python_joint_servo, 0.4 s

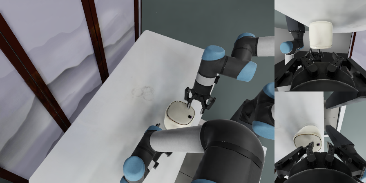R joints -177 -107 133 -112 -71 96, 300 -22 173, -8 32 -95, -99 6 10, 52. L joints -182 -64 121 -56 -174 0, 372 124 135, -14 -99 0, 99 -14 0, 85. Camera 296 522 1017, 28 -49 -83, -87 -48 -1
right.servo_j([-3.098, -1.874, 2.320, -1.948, -1.242, 1.680])
right.gripper.move(0.052)
left.servo_j([-3.181, -1.124, 2.107, -0.977, -3.043, 0.005])
left.gripper.move(0.085)

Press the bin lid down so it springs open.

right.servo_j([-2.898, -1.764, 2.206, -1.900, -1.429, 1.859])
